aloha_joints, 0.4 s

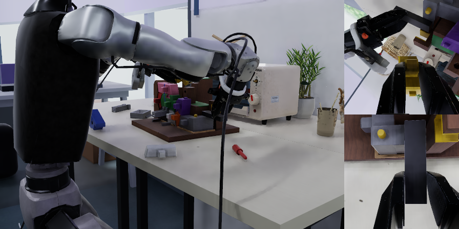R joints -78 -36 54 43 17 19 70, 370 -63 67, 6 58 -81, 99 -10 0, 22. L joints -40 41 -10 -29 55 -43 -62, 303 30 156, 65 -57 -51, 27 80 -54, 14. Camera -232 -733 236, 55 81 -19, 83 -56 0
[-0.690, 0.707, -0.179, -0.510, 0.967, -0.756, -1.080, 0.17, -1.355, -0.623, 0.943, 0.752, 0.294, 0.329, 1.227, 0.27]

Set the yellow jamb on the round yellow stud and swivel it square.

[-0.995, 0.711, -0.447, -0.212, 0.859, -0.954, -1.162, 0.00, -1.355, -0.623, 0.943, 0.752, 0.294, 0.329, 1.227, 0.12]
